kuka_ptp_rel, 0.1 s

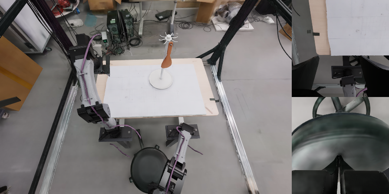R joints 150 157 95 -28 5 -26, -327 -9 -199, 5 6 -100, 5 100 6, 0. L joints 12 86 111 -87 6 11, 277 278 318, 46 0 -89, 0 -100 0, 87. Camera -196 29 911, 47 -1 -88, -3 -100 0

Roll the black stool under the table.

R: PTP_REL {A1 0.40, A2 1.07, A3 2.56, A4 -1.41, A5 0.05, A6 0.46}
